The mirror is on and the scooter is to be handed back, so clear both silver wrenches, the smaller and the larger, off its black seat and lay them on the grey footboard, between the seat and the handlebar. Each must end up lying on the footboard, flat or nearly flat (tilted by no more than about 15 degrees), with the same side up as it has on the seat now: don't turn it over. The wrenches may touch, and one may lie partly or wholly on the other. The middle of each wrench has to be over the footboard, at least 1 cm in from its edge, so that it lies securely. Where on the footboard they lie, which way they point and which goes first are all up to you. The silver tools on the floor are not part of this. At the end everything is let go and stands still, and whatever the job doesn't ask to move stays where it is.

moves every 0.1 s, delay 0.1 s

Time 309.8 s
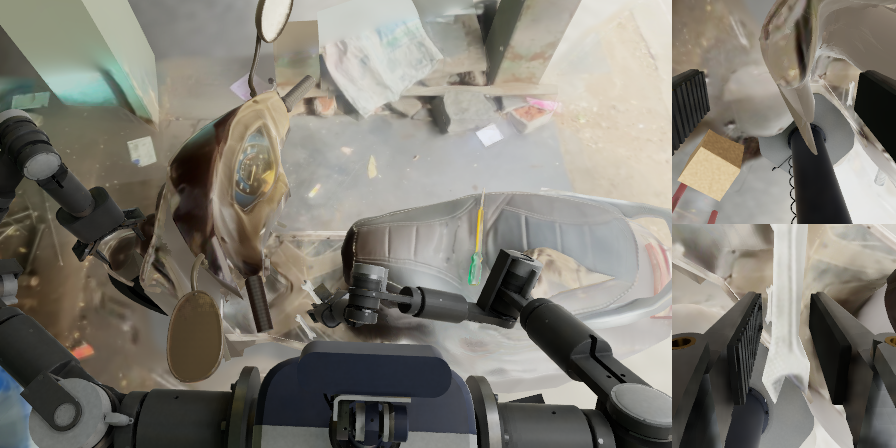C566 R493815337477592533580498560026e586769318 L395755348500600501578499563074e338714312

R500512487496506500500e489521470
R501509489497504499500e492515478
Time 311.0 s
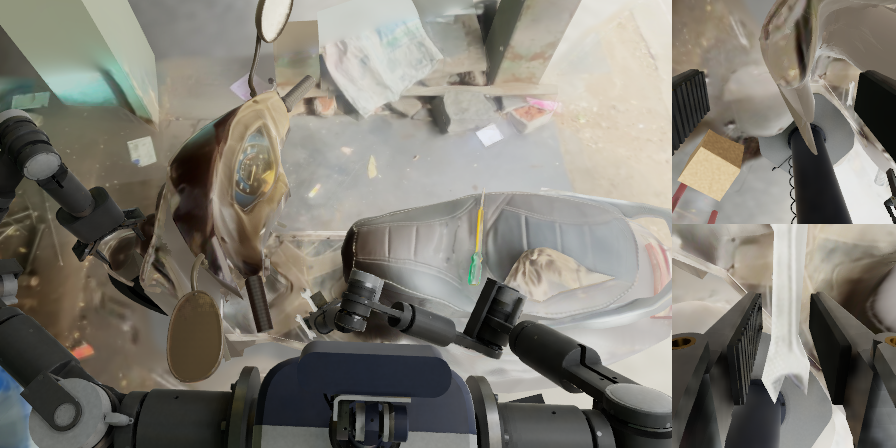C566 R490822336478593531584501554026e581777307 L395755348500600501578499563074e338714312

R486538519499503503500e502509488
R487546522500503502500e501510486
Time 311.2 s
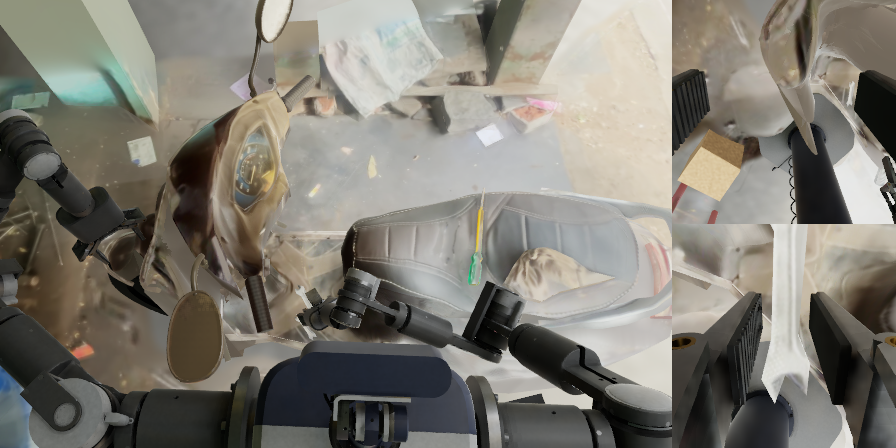C566 R486827339476592531585504553026e581778305 L395755348500600501578499563074e338714312

R489555522500503502500e501510485
R493562520500503502500e501511483
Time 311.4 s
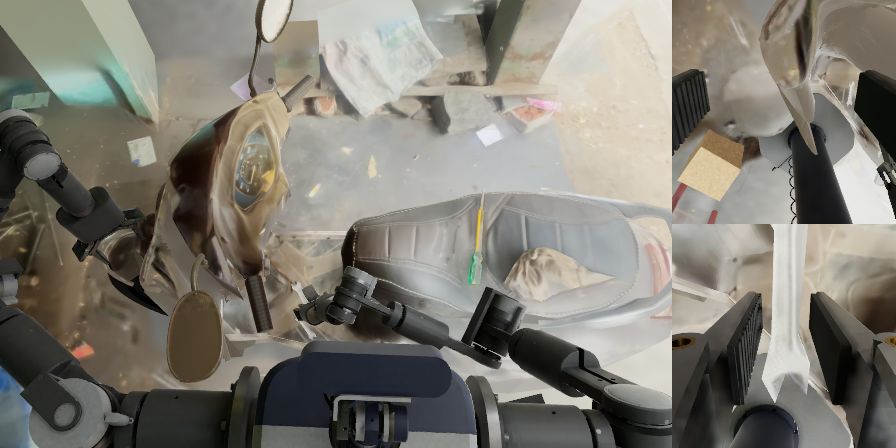C566 R483837344475591532586505551026e581780302 L395755348500600501578499563074e338714312

R499567517501502501500e502511482
R504571512e501511481
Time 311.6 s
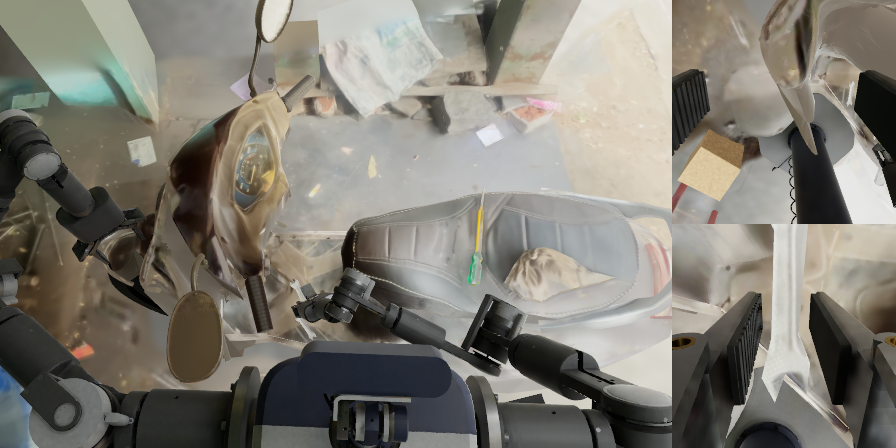C566 R481849349474590534586506550026e581783299 L395755348500600501578499563074e338714312

R509572506500500500500e501510481
R512570499501499500500e502510481
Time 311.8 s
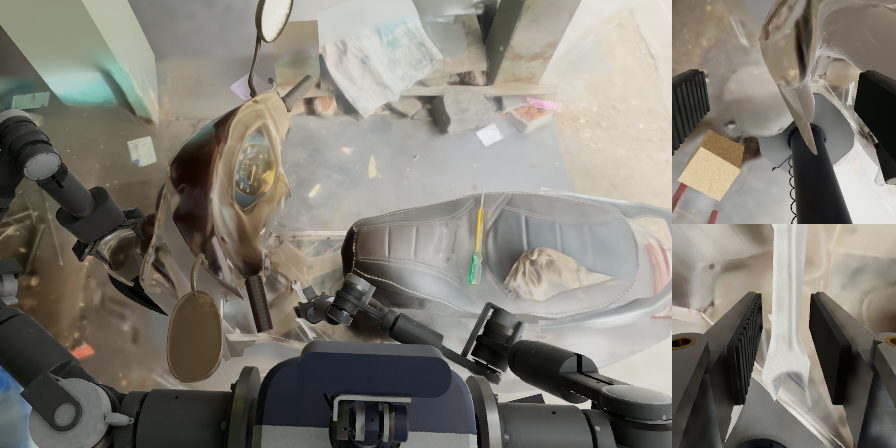C566 R482864352473590535586506550026e581785295 L395755348500600501578499563074e338714312

R516567492e502509482
R517562487500498499500e501507484
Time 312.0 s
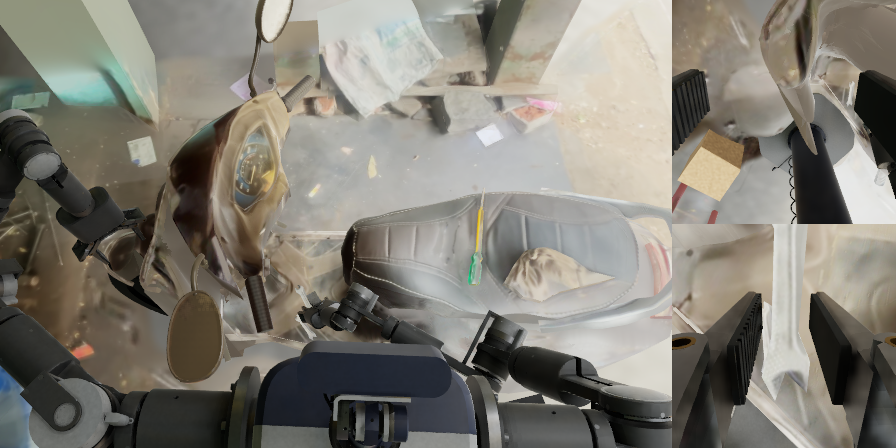C566 R485881352472589536586506551026e582787290 L395755348500600501578499563074e338714312

R516553484500497499500e501506486
R514543484500497499500e501505488
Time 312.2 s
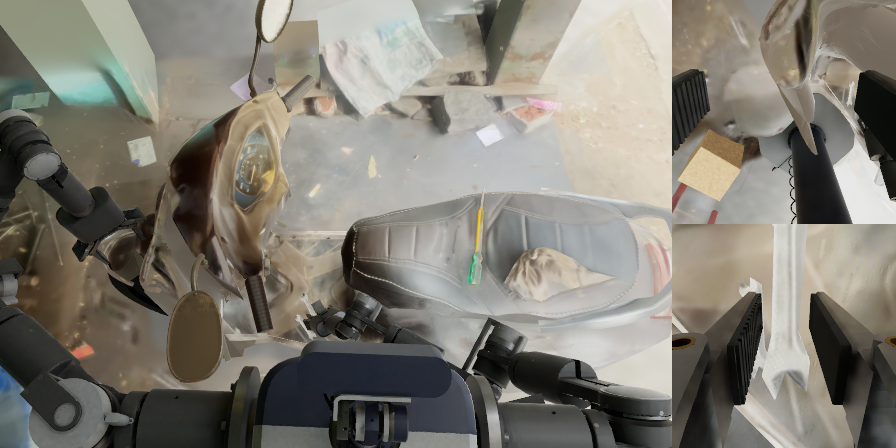C566 R487892349472589536585505553026e582788288 L395755348500600501578499563074e338714312

R511531486e501504491
R508519490e501502494
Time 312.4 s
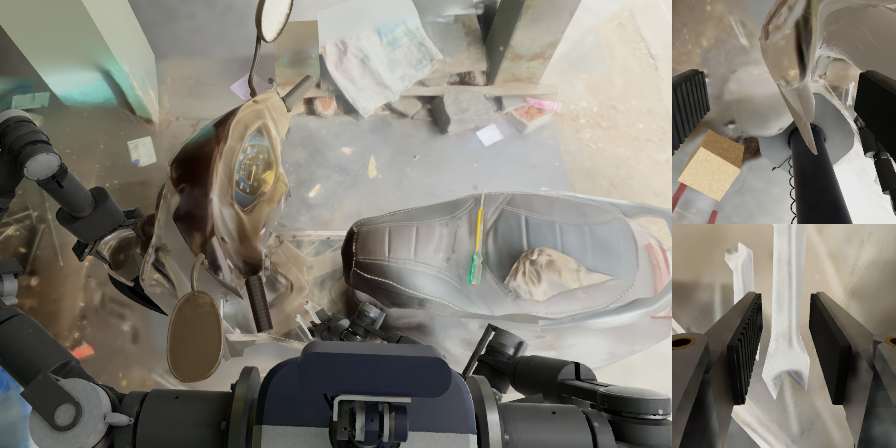C566 R489898347472589536584505554026e582789286 L395755348500600501578499563074e338714312

R503507496e501501498
hold
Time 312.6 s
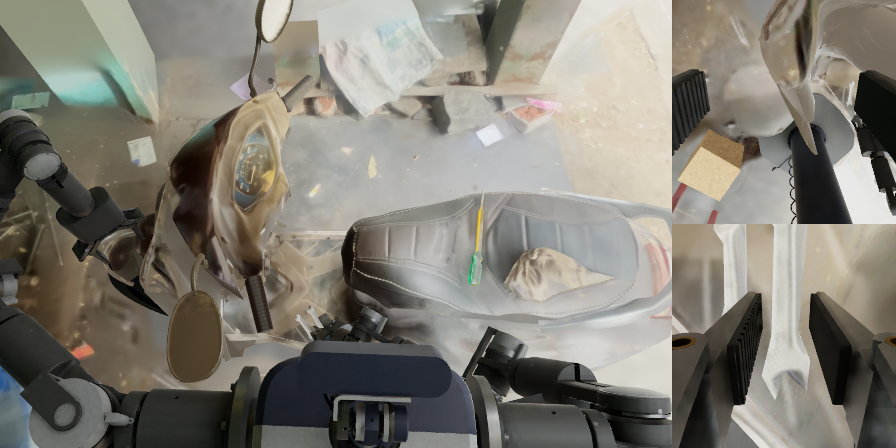C566 R491901345472589535584504554026e582789285 L395755348500600501578499563074e338714312

hold
hold
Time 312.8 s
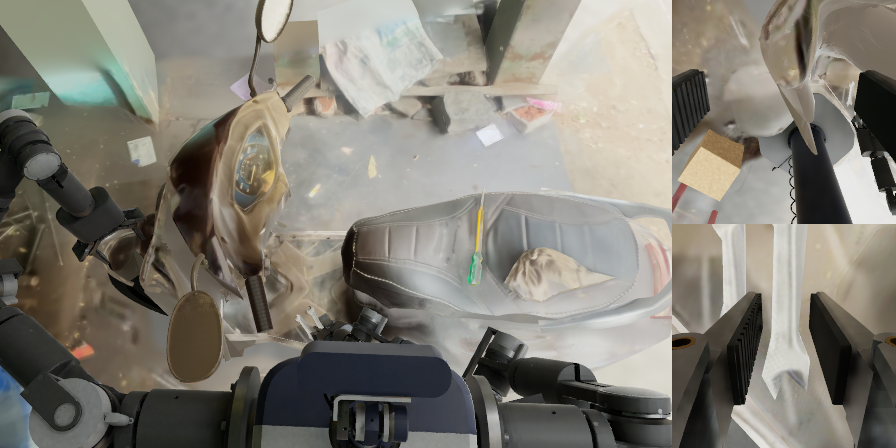C566 R491901345472589535584505554026e582789285 L395755348500600501578499563074e338714312

hold
R500501500
R500502500
R500502500
R500503500
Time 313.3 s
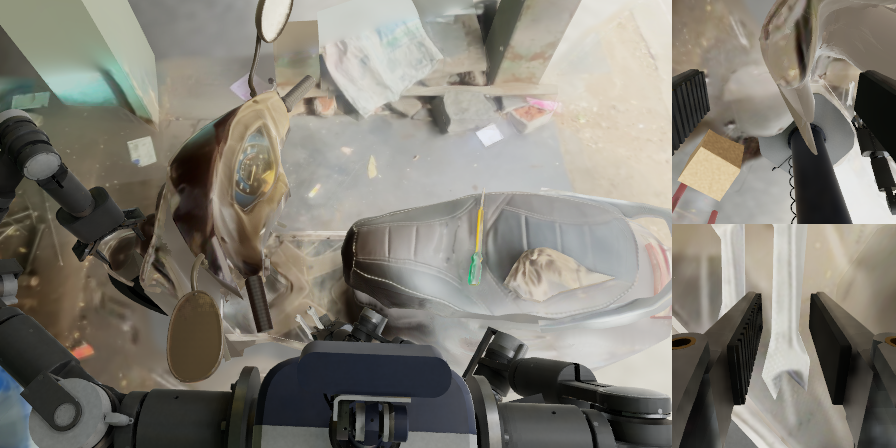C566 R491902345472589535584504554026e582789285 L395755348500600501578499563074e338714312

R500503500
R501503500
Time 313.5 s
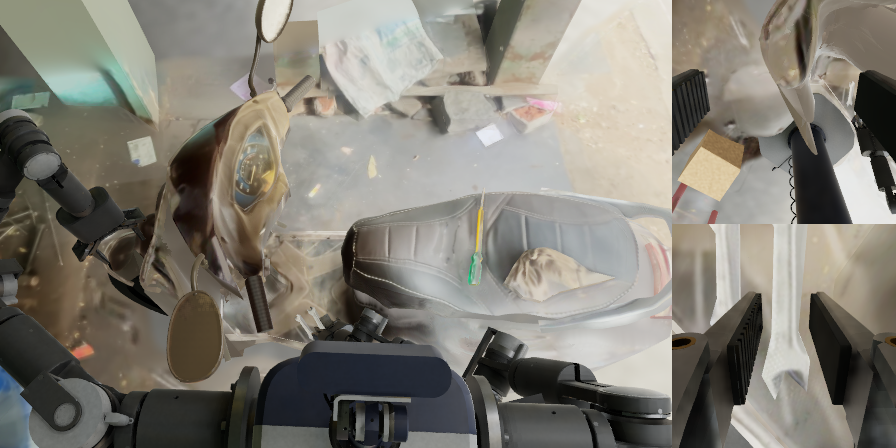C566 R492903345473589535584504554026e582789285 L395755348500600501578499563074e338714312

R500502500
R500502501
